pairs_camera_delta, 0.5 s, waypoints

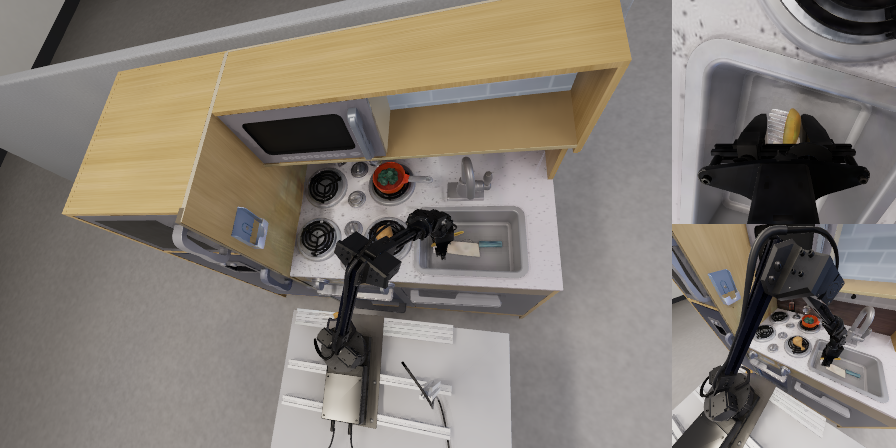R 273 59 939, 29 45 85, -11 -86 49, 31. Camera 922, -31 -35 -88

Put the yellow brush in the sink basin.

position x=+12 y=+11 z=+24 rotation rx=+0.0 ry=+0.2 rz=+0.0 grip=-31
